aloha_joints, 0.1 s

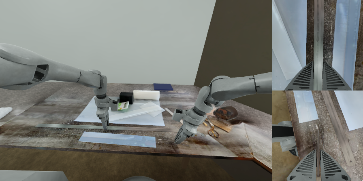R joints 21 -63 -129 -114 55 -44 29, 212 -211 21, 8 25 -97, 95 -31 0, 12. L joints -13 35 125 -76 -32 28 -58, 327 235 17, 0 0 -100, -100 4 0, 29. Base. Camera -234 26 584, 89 1 -46, 1 -100 0
[-0.226, 0.611, 2.182, -1.322, -0.556, 0.496, -1.005, 0.24, 0.360, -1.106, -2.244, -1.990, 0.957, -0.765, 0.500, 0.10, 0.000, 0.000, 0.000]

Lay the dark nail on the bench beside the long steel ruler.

[-0.226, 0.606, 2.182, -1.322, -0.556, 0.500, -1.005, 0.41, 0.360, -1.108, -2.244, -1.988, 0.958, -0.764, 0.503, 0.26, 0.000, 0.000, 0.000]
